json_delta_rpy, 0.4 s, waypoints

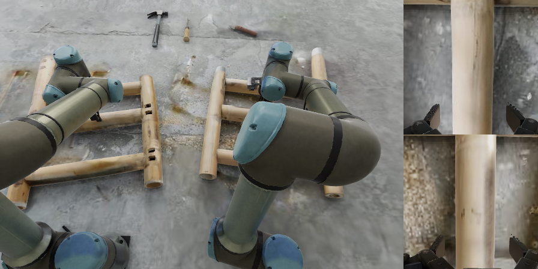R 589 -314 97, -1 -2 -100, 99 -13 -1, 87. L 548 393 100, -1 2 -100, -98 -18 0, 88. Camera -18 -43 913, 50 -1 -87, 1 -100 2

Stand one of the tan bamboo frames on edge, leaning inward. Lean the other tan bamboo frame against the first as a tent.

{"right": {"position": {"x": -9.7, "y": -78.4, "z": -67.5}, "rotation": {"roll": -6.7, "pitch": 0.6, "yaw": -0.3}}, "left": {"position": {"x": -14.7, "y": 67.5, "z": -69.3}, "rotation": {"roll": 6.6, "pitch": 1.8, "yaw": 0.1}}}
